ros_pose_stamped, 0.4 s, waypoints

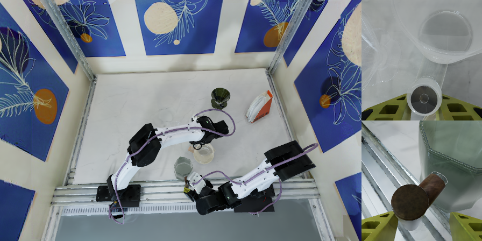R 22 -23 53, 51 63 -58, 77 -64 -2, 47. L 247 -59 82, 45 17 -88, 10 -98 -14, 20. Camera -187 -2 971, 51 1 -86, -2 -100 -3
right_pose: {position: {x: 0.0224, y: -0.0233, z: 0.0527}, orientation: {x: -0.809, y: -0.371, z: -0.409, w: 0.203}}
right_gripper: {position: 0.0469}
left_pose: {position: {x: 0.2474, y: -0.0593, z: 0.0822}, orientation: {x: -0.969, y: -0.030, z: -0.233, w: 0.082}}
left_gripper: {position: 0.0195}

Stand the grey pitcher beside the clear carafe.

right_pose: {position: {x: 0.0175, y: -0.0145, z: 0.0493}, orientation: {x: -0.805, y: -0.380, z: -0.401, w: 0.216}}
right_gripper: {position: 0.0000}
left_pose: {position: {x: 0.2866, y: -0.0610, z: 0.1786}, orientation: {x: -0.960, y: -0.035, z: -0.267, w: 0.071}}
left_gripper: {position: 0.0000}
